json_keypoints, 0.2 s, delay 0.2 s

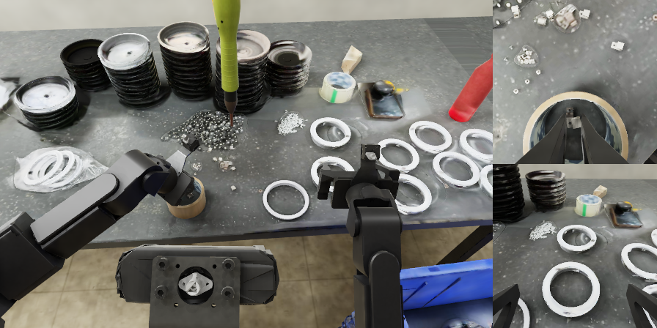R 449 -231 132, 94 -1 -33, 0 -100 3, 99. L 452 113 48, 40 -34 -85, -64 -77 0, 13. Camera 22 -28 665, 63 1 -78, 3 -100 0
{"right": {"points": [335.9, -230.3, 171.2, 449.2, -171.8, 130.0, 449.4, -290.9, 133.6]}, "left": {"points": [403.4, 153.4, 150.3, 441.3, 100.2, 48.3, 462.4, 125.7, 48.2]}}

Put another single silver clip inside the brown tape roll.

{"left": {"points": [410.5, 152.4, 138.6, 450.4, 101.1, 36.6, 469.4, 124.4, 36.7]}}
